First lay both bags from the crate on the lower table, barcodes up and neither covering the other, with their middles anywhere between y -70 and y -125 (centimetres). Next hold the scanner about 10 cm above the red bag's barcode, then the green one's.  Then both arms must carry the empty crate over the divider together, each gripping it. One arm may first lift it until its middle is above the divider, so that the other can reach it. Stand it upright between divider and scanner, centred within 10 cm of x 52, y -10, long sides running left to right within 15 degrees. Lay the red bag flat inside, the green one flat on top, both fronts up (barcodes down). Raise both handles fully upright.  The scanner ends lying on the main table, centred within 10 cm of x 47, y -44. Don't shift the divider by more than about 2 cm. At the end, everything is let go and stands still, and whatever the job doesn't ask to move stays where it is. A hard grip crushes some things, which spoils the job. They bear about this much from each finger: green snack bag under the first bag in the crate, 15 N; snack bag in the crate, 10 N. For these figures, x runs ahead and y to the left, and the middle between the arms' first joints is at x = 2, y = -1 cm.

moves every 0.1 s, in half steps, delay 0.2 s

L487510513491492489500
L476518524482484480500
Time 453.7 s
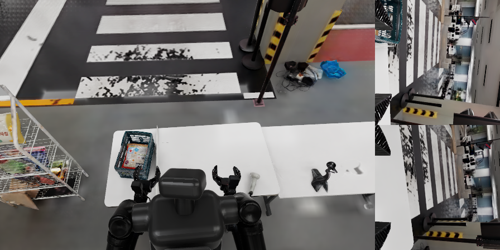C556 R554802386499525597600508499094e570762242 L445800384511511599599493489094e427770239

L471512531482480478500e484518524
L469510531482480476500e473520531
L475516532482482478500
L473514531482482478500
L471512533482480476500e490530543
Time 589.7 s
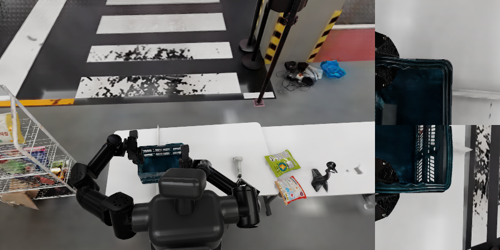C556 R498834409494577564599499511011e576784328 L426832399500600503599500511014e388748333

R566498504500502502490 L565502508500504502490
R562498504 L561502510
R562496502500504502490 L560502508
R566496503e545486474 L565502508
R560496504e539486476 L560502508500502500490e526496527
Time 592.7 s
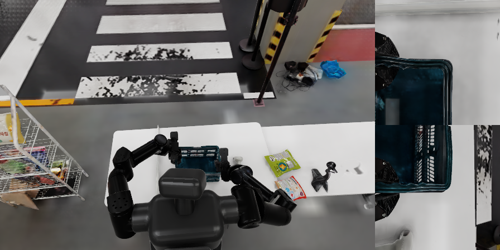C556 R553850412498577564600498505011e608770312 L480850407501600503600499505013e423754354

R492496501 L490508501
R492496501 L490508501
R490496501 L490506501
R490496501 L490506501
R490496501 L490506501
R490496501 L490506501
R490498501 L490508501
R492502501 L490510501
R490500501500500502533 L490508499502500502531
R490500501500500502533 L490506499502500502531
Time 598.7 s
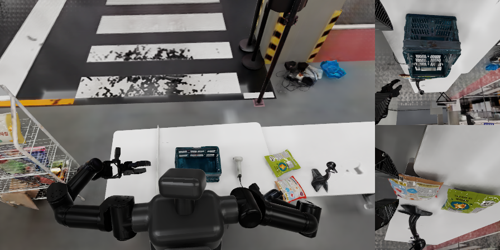C556 R646858357568558544550418529032e625747296 L445814384588541524542409501093e372739307

R506504499
hold
R502498504
hold
hold
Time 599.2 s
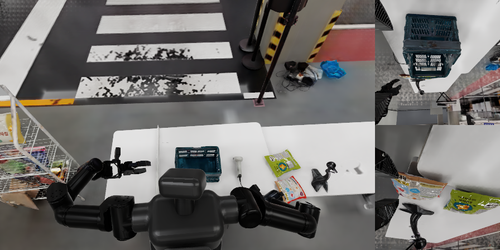C556 R648859357569556545548417530032e622752295 L445814384588542524542409501093e372739307

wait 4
R506526503507500493500
R512552505512502483500
R509572495510504481500
R512568503512502481500
R517558508510502483500
R522550506508502485500
R529530515505500492500
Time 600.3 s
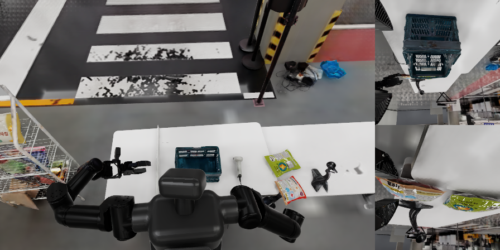C556 R651874359578538550532408520032e610769295 L445814384588542524542409501093e372739307

R534516517
R527502515
R519500512
R517504510
R519500512
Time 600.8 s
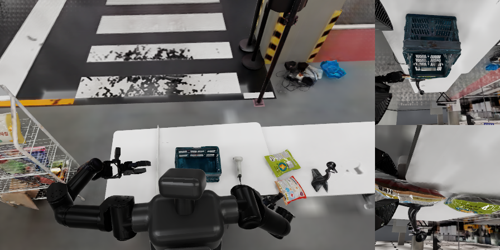C556 R657878362579536550531407519032e605775298 L445814384588542524542409501093e372739307

R515498510500500498483
R511496509500500498483
R509496507500500500487
R509496507500500500492
R513492507502500498495
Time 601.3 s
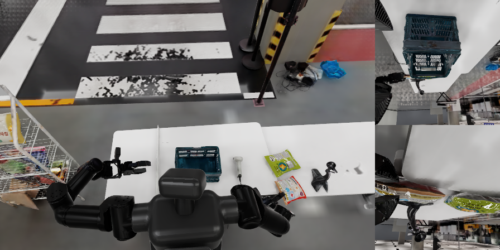C556 R660877364579535550530406519017e604775300 L445814384588542524542409501093e372739307

R511494507
R508496505
R502498502
hold
hold
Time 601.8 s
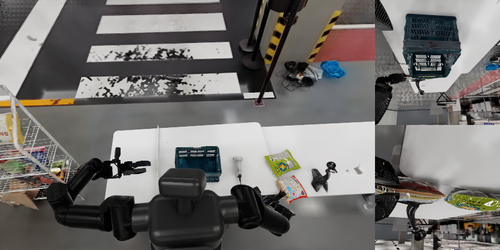C556 R662876365579534550529406518012e605775301 L445814384588542524542409501093e372739307

R502498500500500498495
R502498500500500498495
R500500500500500500495
hold
hold
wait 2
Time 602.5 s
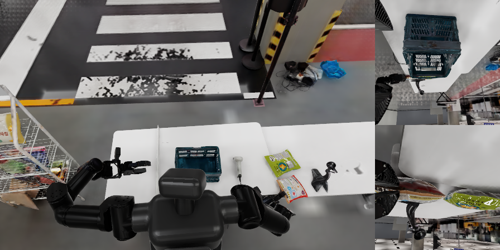C556 R662876365579534550529406518006e605774301 L445814384588542524542409501093e372739307

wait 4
R502494500500500500495
R502486502500500500495
R504482502500500500495
R504482504
R506480505
R506478505
